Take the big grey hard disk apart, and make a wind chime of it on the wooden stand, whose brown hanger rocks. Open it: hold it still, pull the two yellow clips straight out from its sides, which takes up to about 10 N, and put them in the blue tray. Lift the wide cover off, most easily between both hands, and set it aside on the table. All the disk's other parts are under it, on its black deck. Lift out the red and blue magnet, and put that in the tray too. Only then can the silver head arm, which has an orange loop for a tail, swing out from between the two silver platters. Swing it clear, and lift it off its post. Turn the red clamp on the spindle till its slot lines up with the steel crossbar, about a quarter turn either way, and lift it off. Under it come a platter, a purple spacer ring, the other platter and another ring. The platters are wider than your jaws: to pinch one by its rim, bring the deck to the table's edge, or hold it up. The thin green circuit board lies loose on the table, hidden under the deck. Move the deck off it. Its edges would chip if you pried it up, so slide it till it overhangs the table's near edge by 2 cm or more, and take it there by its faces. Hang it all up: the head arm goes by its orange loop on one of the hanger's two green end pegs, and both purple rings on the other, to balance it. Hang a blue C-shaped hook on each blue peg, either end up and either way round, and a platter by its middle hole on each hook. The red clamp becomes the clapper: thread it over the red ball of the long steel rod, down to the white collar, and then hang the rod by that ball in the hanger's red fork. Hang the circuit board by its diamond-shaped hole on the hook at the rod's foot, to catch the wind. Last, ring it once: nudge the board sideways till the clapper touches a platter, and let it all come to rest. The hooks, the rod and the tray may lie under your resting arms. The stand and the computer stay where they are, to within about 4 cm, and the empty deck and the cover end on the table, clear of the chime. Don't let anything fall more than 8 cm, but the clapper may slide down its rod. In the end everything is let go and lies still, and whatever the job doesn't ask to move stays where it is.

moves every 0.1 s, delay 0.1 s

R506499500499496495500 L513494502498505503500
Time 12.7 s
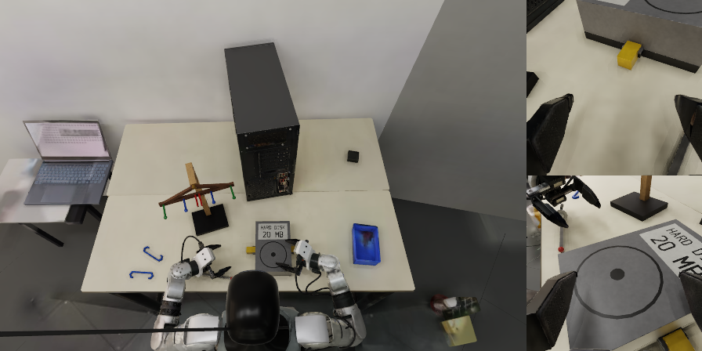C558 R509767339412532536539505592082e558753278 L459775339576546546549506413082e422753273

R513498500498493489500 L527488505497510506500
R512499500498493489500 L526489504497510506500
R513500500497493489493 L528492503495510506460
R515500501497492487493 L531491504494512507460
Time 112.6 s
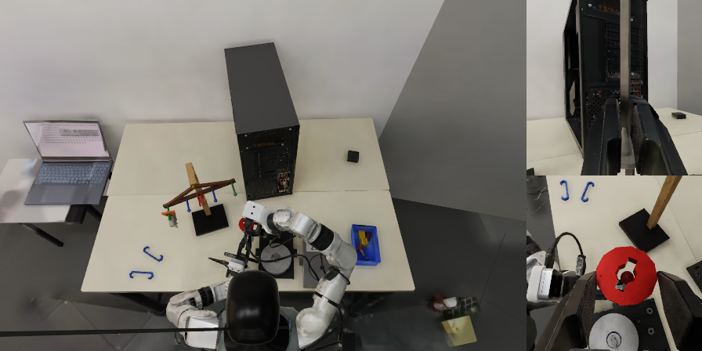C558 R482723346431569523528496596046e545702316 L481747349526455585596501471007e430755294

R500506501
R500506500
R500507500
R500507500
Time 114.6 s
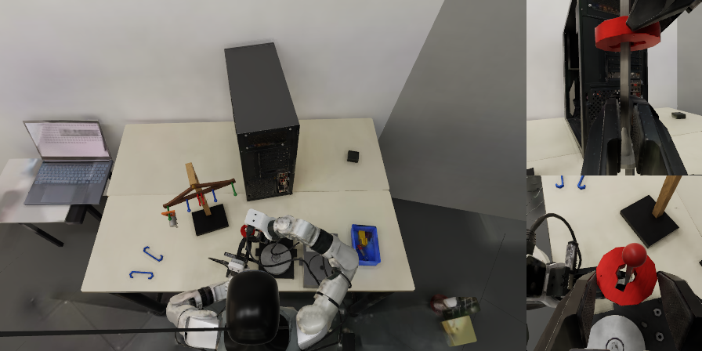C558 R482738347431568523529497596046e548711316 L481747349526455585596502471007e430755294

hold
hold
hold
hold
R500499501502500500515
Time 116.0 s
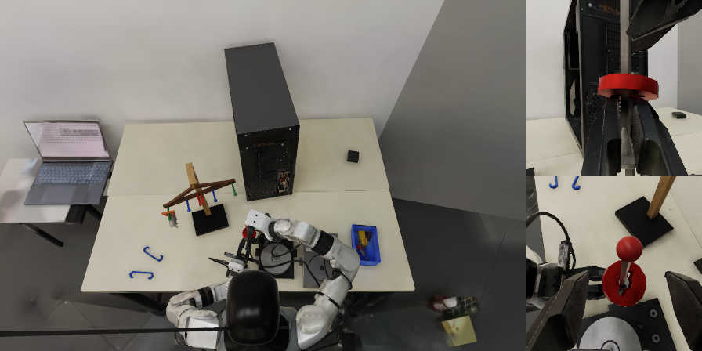C558 R483739348429564529534494594060e551714315 L481747349526455585596502472007e430755294

R493492498510506518500
R493491498510507518500
R494490499510507518500
R495490500511507517500
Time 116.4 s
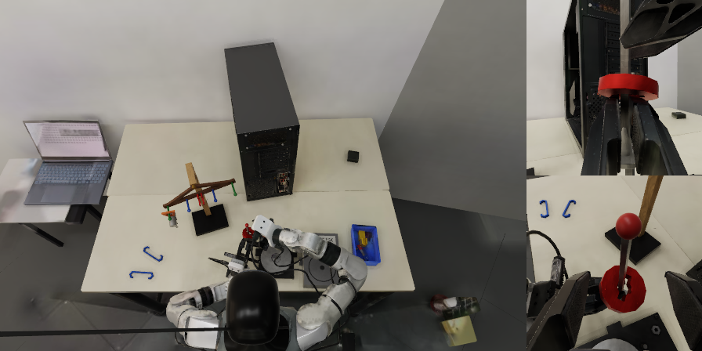C558 R482739348421545542544493590060e556722310 L481747349526455585596501472007e430755294

R496490501511508517500
R497490501511508517487
R497490501511508517487
R496490500512507517477
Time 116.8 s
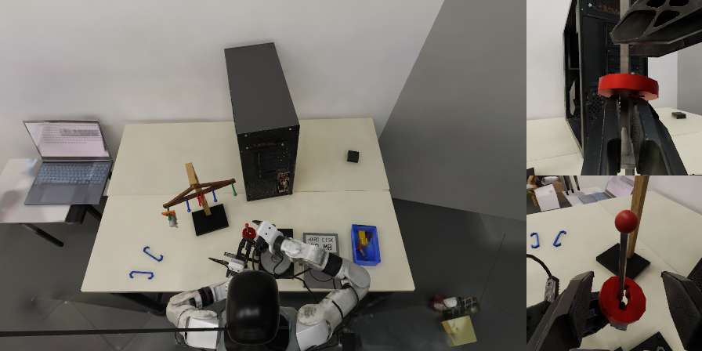C558 R482738349420525555555493583048e559730306 L481747349526455585596501472007e430755294

R496491499512508517483
R497493499508505511491
R497495497504501505500
R498498497501499502469
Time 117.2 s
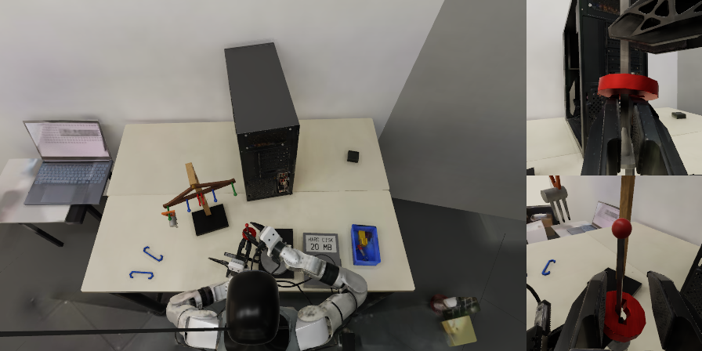C558 R481736350422508562562494578031e558737303 L481747349526455585596501472007e430755294

R498500496500499501470
R498501497500499501485
hold
hold
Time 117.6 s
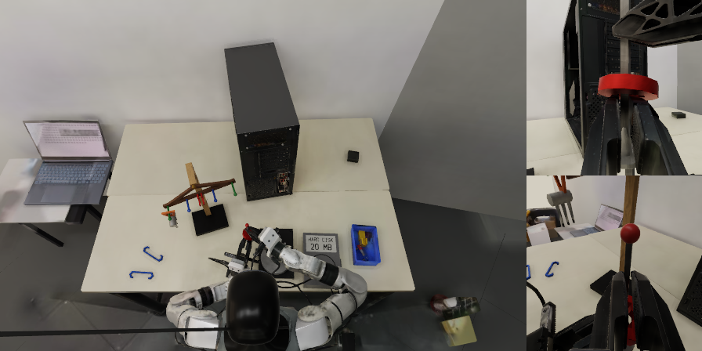C558 R480736349421507561561494579004e558737303 L481747349526455585596502471007e430755294

hold
hold
hold
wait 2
L500500500500500500540
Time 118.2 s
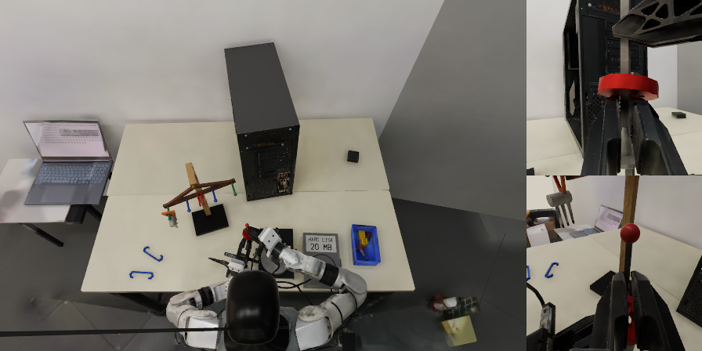C558 R480736349421506561561494579004e558738303 L481747349526455585596502471007e430755294

L500500500500500500540
R498500497 L501501500500500501540
R497499496 L501501500500500501526
R498499496 L501501500500500501512
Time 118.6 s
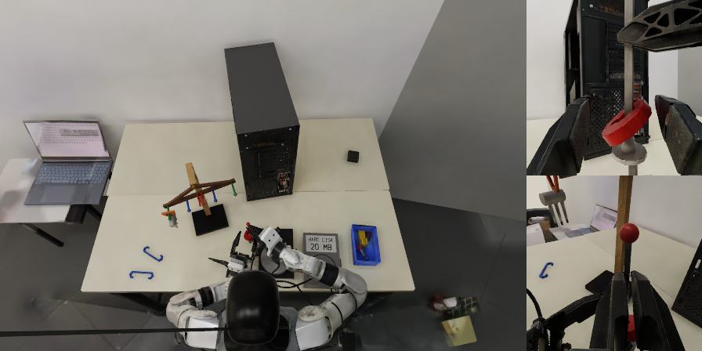C558 R481736350423507563563493577004e558738303 L481747349526455585596501472058e430755294

R498499497
R499498498
hold
hold
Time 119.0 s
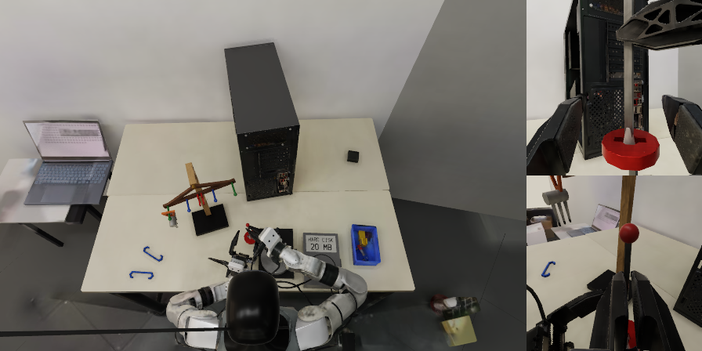C558 R481736349422507562562494578004e558737303 L481747349526455586596501472061e430755293

L496507487
L492514475
L493512477
L488510479501499499500
